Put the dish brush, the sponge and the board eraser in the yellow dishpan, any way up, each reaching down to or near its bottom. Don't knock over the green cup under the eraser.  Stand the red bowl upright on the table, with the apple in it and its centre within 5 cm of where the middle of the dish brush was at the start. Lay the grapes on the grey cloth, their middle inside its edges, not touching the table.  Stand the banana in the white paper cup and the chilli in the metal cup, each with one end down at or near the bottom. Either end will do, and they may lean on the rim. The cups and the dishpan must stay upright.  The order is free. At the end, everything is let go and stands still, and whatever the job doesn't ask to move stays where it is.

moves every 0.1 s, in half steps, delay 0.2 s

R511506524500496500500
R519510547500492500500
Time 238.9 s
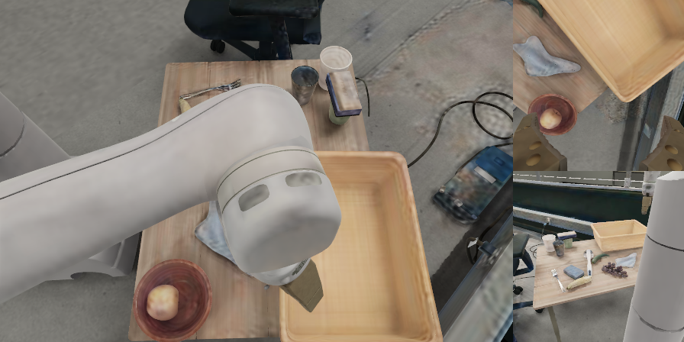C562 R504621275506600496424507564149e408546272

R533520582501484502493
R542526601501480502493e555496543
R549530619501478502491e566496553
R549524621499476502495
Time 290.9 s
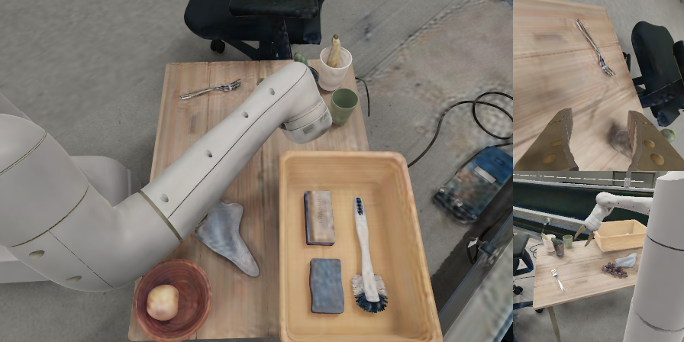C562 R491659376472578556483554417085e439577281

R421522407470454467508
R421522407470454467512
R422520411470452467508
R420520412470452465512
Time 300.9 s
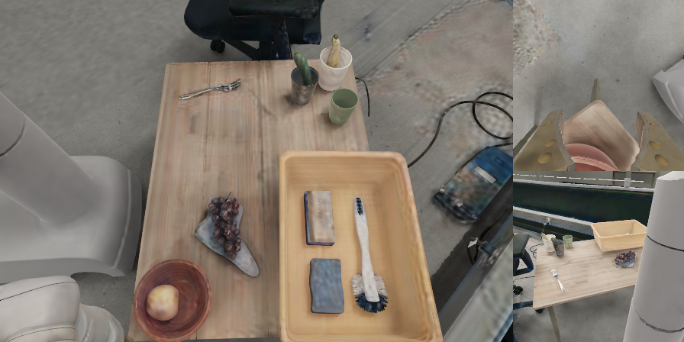C562 R434686256500600500581500441099e362554253

R540496555
R536498548
R520498528
R510498514
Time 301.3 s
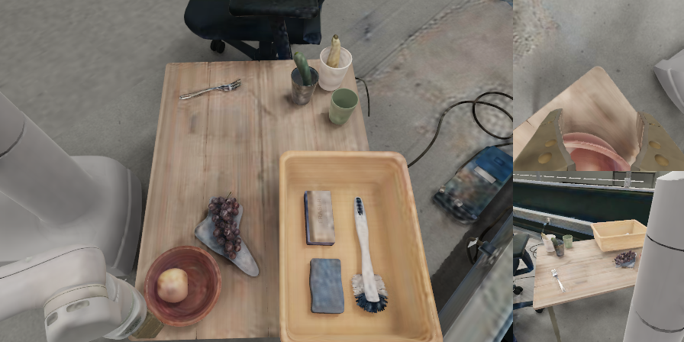C562 R442685267500600500581500442099e369554253

R501498504
R501498504
R501498504
R503498503
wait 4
R496472495
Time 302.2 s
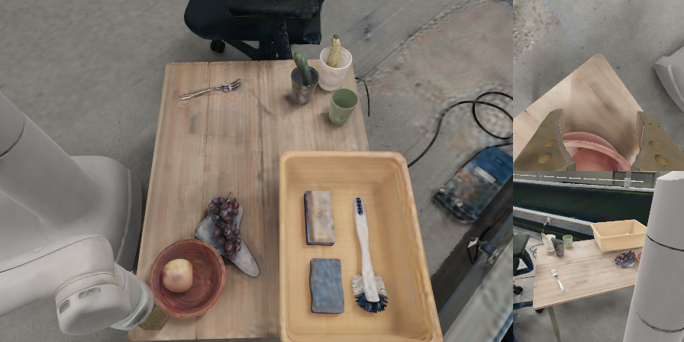C562 R443685268500600500582500442099e370553254

R493444489
R501434479509520502500
R506440476518540505500
R512464474524552506487
R512482476527558507487
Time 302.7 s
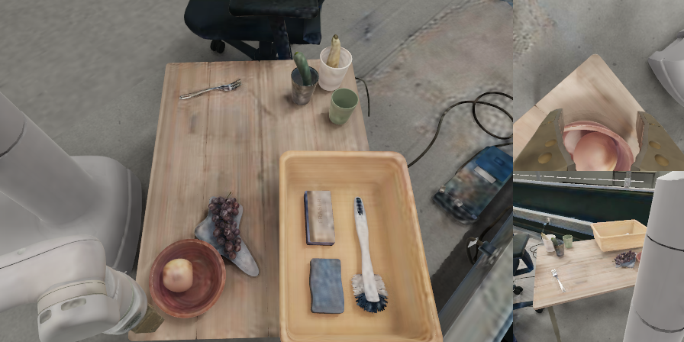C562 R443674266498600507573507432099e366551255

R511494478528560511483
R511496480528560511490
R513496480529560509485
R511496478529562509489
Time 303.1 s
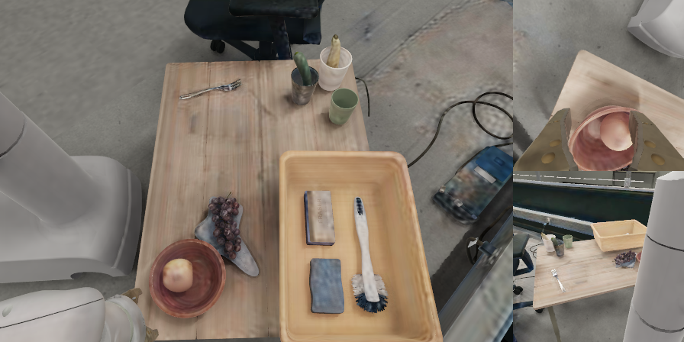C562 R447670263500596528537526411079e364555252

R510494477530562511485
R512494476530560511490
R513498480527554509487
R512502482525550508491
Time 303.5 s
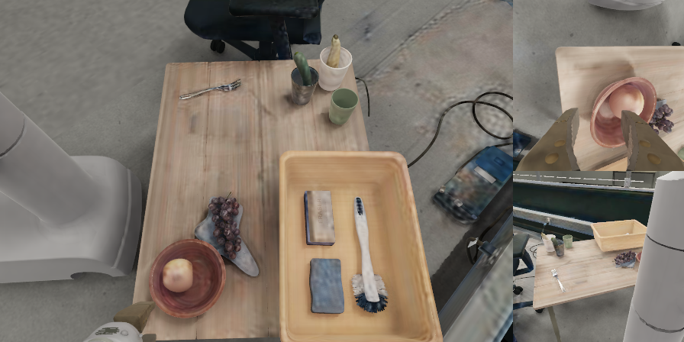C562 R451667260510588546494547412060e362561248

R510518497514532505494
R506534509507516502500
R503526510502506501500
R499512504
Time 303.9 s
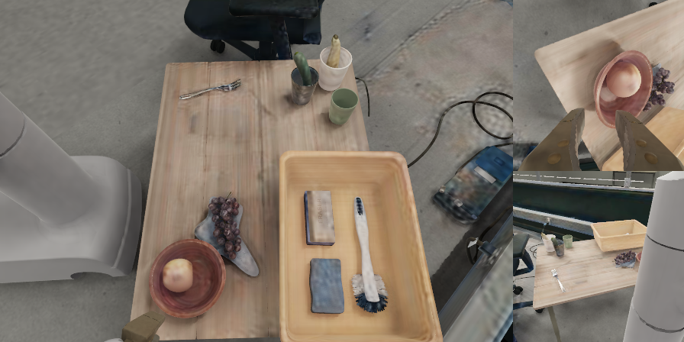C562 R454670259520583553472556422051e360566246

hold
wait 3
R503520510
R508538523
R508544531
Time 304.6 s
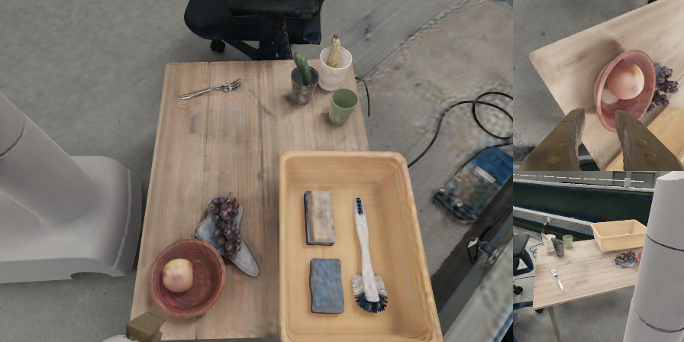C562 R454672260520583552471556422050e361567245

R508542531
R507536525
R506532521
R503518512500498500460
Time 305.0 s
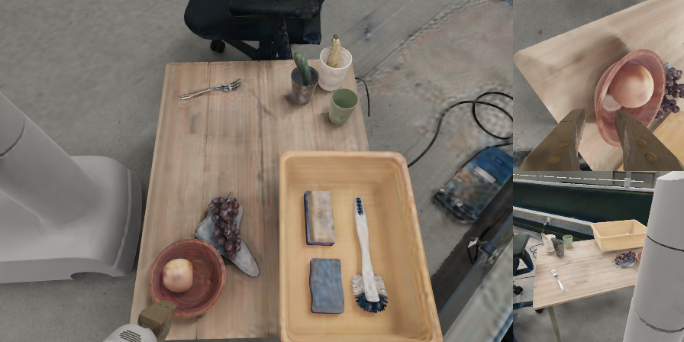C562 R456680265520583553471556422050e363570244

R502508506501498502460
R501502502500500500463
R500502500500500500482
R498502499502500499492
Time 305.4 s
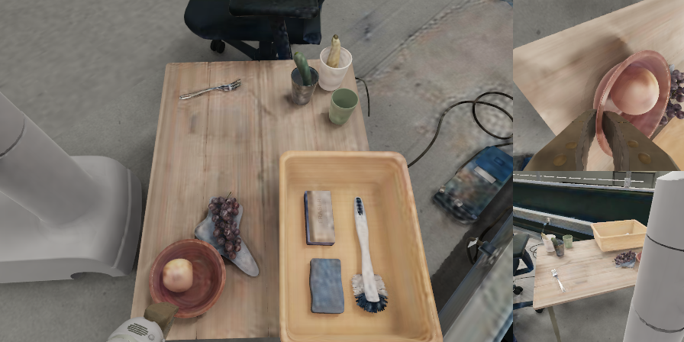C562 R457682267519583553472556422008e365572243

R498500499502500499492
R498500501500500500492
R493486496
R485472492
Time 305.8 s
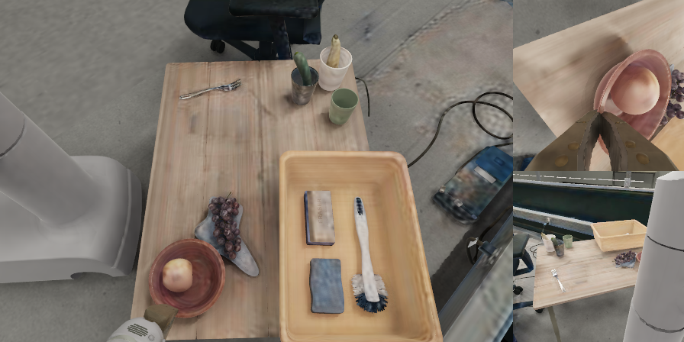C562 R456682267520582553472557423008e364571243

R484460486
R482458486
R484462488
R487464489
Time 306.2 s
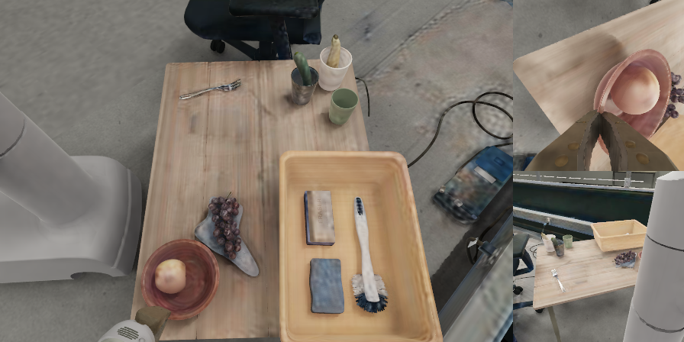C562 R452676265519583553471556422008e361568245

R492478494
R499488496
R502494499
R502496501
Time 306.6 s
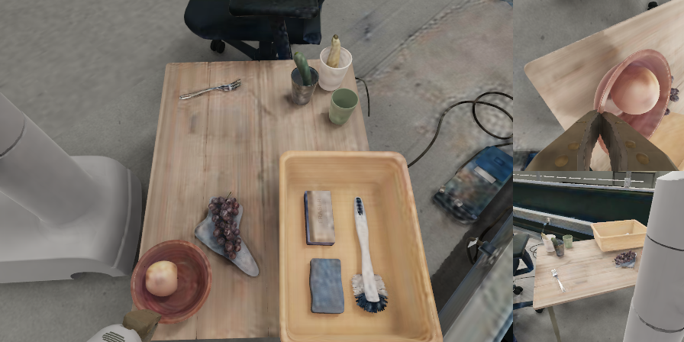C562 R451673264519583553472556422008e358566246

R502496501
R502496501
R502496499
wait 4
R506478515
R510458530
R517438547
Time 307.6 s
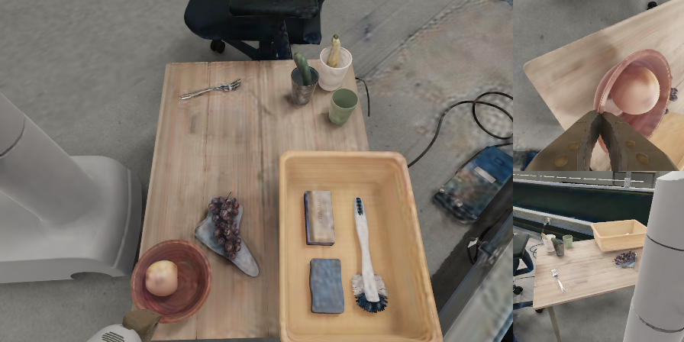C562 R452670265519582553471557423008e358564247

R522430558
R531438577
R536454586
R536470596
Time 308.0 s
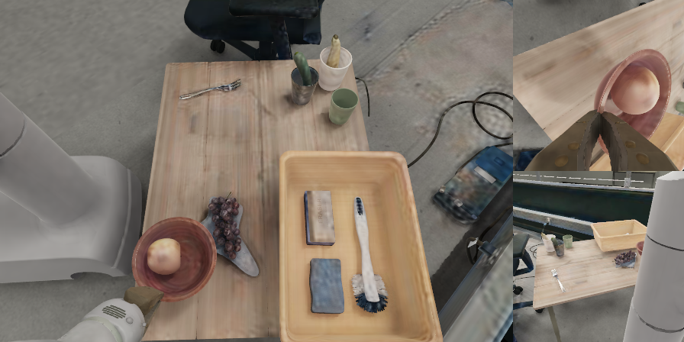C562 R456658278520582553471557423008e360557251

R537480598
R537492598
R537498598
R535500600
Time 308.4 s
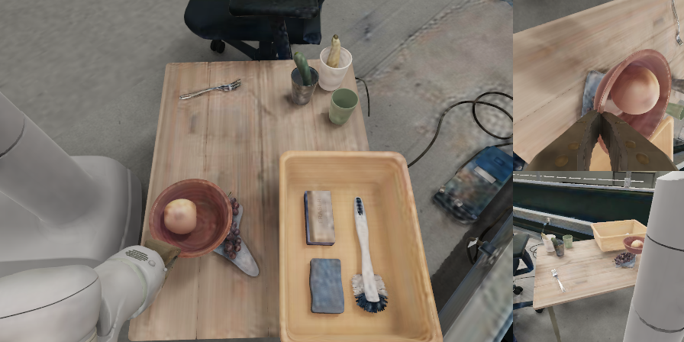C562 R464654297520582553471557423008e366553254

R536500602
R536500602
R536500602
R536502602
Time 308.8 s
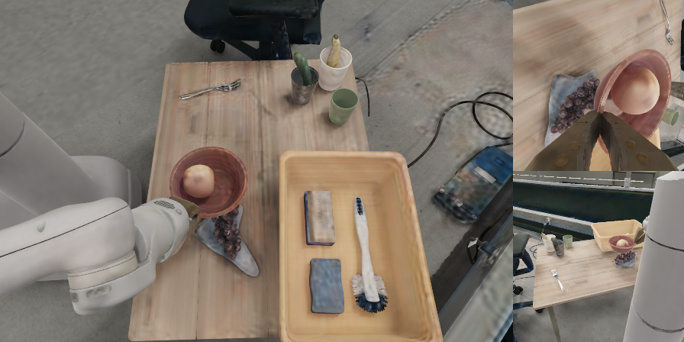C562 R471654317520582553470557423008e378551258

R537506604e574506519
R536516602e580510520
R534524603
R530544594
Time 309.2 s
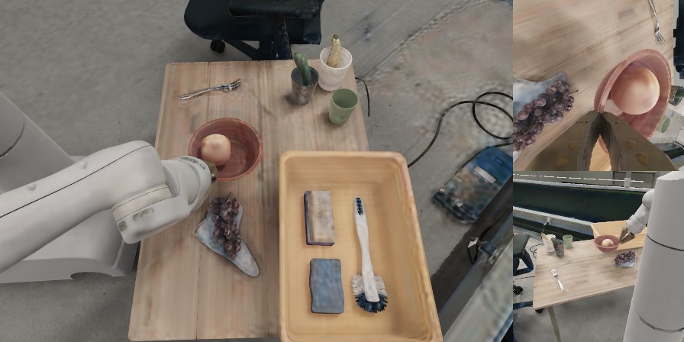C562 R478655334520583553471556423008e390551261

R527560586
R519578569
R516586558
R505582532
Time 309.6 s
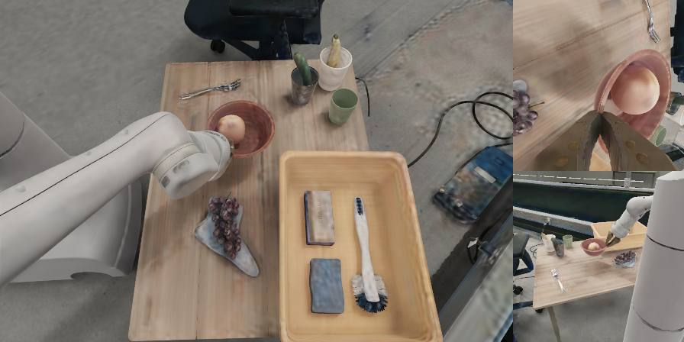C562 R485667352521582553472557423008e408555266

R498574517
R497558503
R496544501
R498524501501500502536
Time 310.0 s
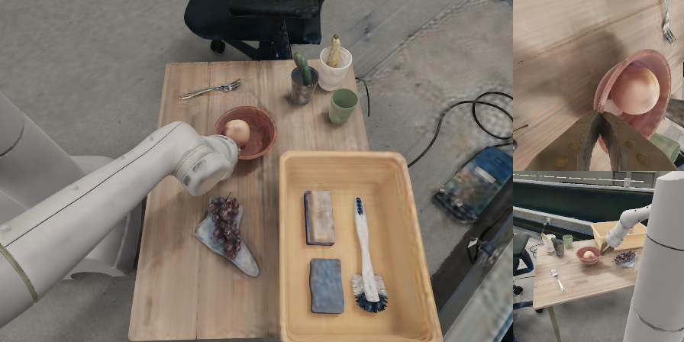C562 R485678355520582553472557422008e416560268

R498512501501500502536
R500506500500500500527
R498506499500500500508
R498506499
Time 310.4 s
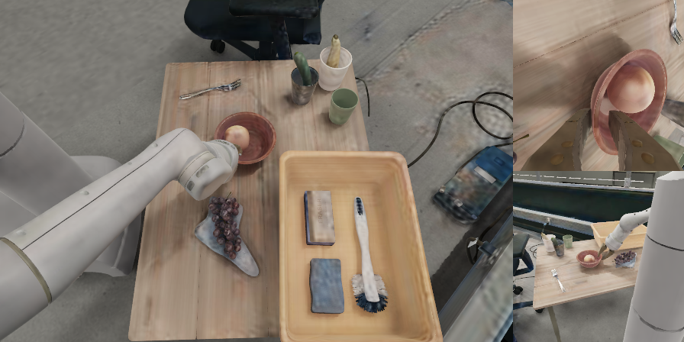C562 R485681355519582553472557423042e418563268

R498506499
R498506499
hold
hold
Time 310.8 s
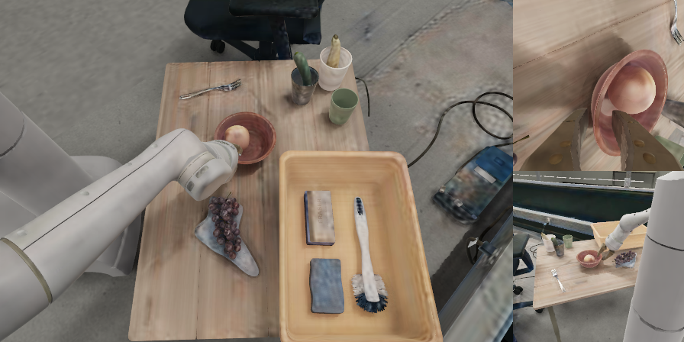C562 R485681355519582553472557423042e418563268

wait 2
R497482488
R492464477
R493434467
R492414463
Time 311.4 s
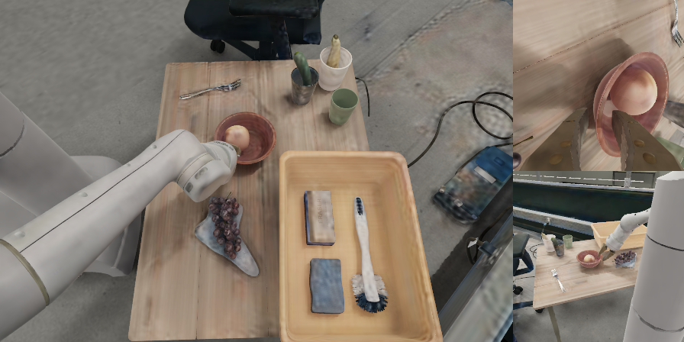C562 R483679353519583553472556422042e415561267

R494396464
R495386468
R499394473
R498408476
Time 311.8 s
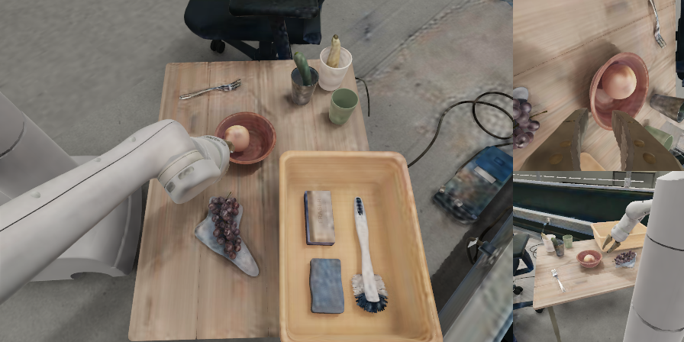C562 R481661347518583553471556423042e403554265

R497432482
R499446488
R501470496
R502486499
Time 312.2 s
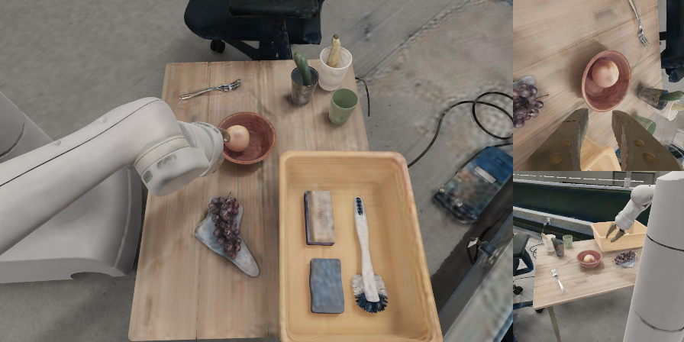C562 R480647343519583553471557423042e394548265

R500496500
R498496501
R498496501
R501496502
hold
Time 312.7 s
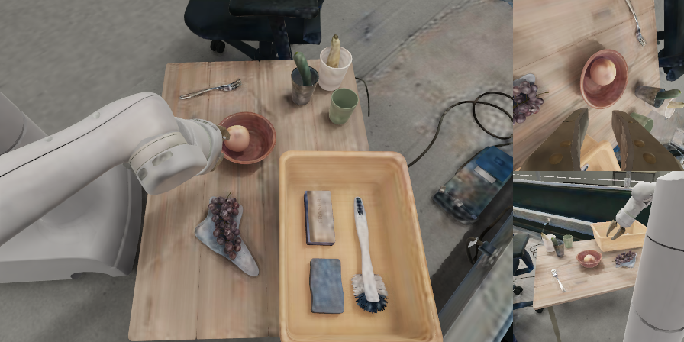C562 R481646343519582553472557423042e392547265

hold
hold
hold
hold
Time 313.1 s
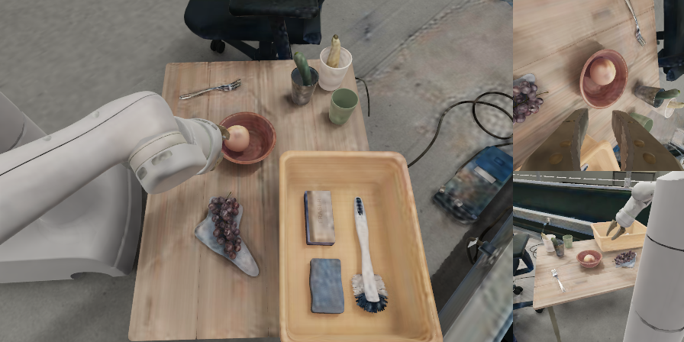C562 R481646343519582553472557423042e392546265

hold
hold
hold
hold
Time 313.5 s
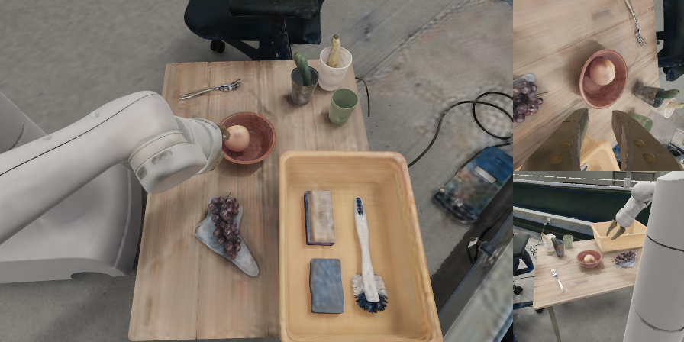C562 R481646343519582553472557423042e392546265

hold
hold
hold
hold
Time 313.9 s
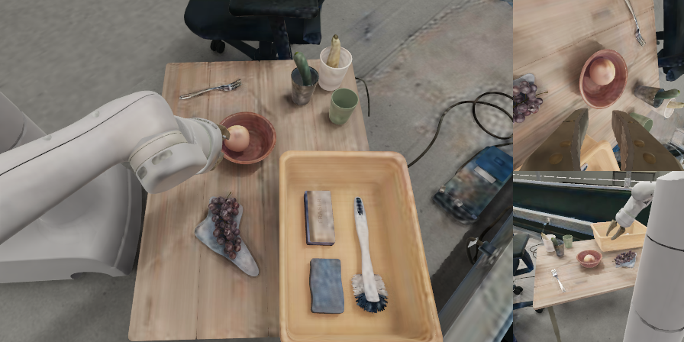C562 R481646343519582553472557423042e392546265

done
